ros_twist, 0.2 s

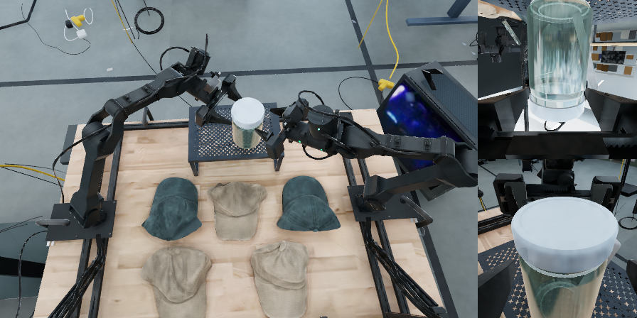R 184 -111 279, 58 75 -30, 79 -61 1, 79. L 240 -27 250, -56 -81 -18, 82 -57 -3, 80. Camera -257 -8 940, 44 -2 -90, -6 -100 0

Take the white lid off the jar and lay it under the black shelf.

right_twist: {linear: {x: -0.019, y: 0.030, z: -0.005}, angular: {x: -0.01, y: -0.03, z: -0.65}}
right_gripper: {position: 0.080}
left_twist: {linear: {x: 0.002, y: 0.000, z: -0.001}, angular: {x: 0.00, y: 0.00, z: 0.00}}
left_gripper: {position: 0.080}
